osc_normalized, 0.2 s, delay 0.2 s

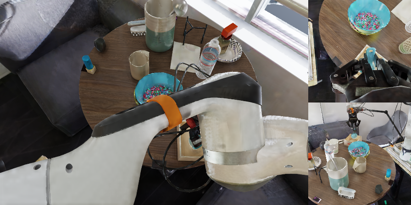R 517 -206 158, 12 50 -86, 97 -22 1, 21. Camera 274 -234 733, 35 27 -90, 63 -78 1

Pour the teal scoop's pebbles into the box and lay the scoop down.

[-0.026, -0.112, -0.015, 0.298, -0.064, -0.003, 1.00]
